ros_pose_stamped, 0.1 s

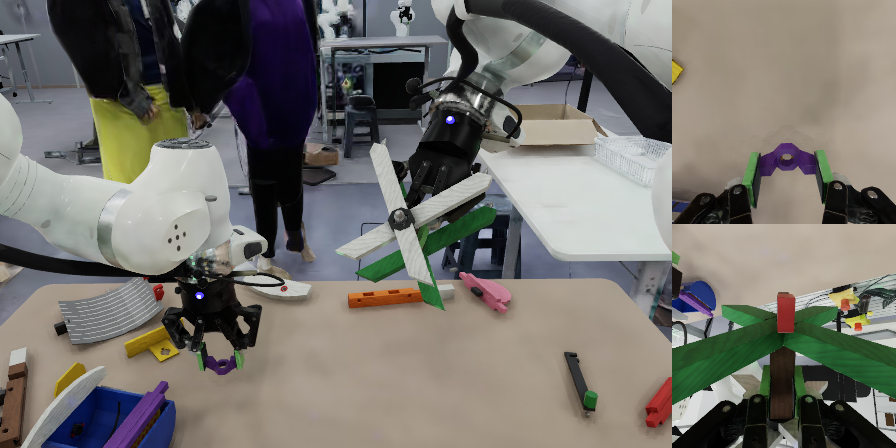R 473 -102 280, -59 41 -70, -50 -86 -8, 20. L 494 171 55, 3 -2 -100, 1 -100 2, 50. Camera -90 -28 567, 90 3 -44, 3 -100 -2
right_pose: {position: {x: 0.4731, y: -0.1023, z: 0.2800}, orientation: {x: -0.894, y: 0.226, z: 0.362, w: 0.135}}
right_gripper: {position: 0.0205}
left_pose: {position: {x: 0.4935, y: 0.1712, z: 0.0549}, orientation: {x: 1.000, y: 0.005, z: 0.014, w: 0.010}}
left_gripper: {position: 0.0498}

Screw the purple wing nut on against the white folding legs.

right_pose: {position: {x: 0.4664, y: -0.1058, z: 0.2745}, orientation: {x: -0.899, y: 0.233, z: 0.358, w: 0.097}}
right_gripper: {position: 0.0000}
left_pose: {position: {x: 0.4830, y: 0.1526, z: 0.0867}, orientation: {x: 0.999, y: -0.017, z: 0.047, w: 0.021}}
left_gripper: {position: 0.0091}
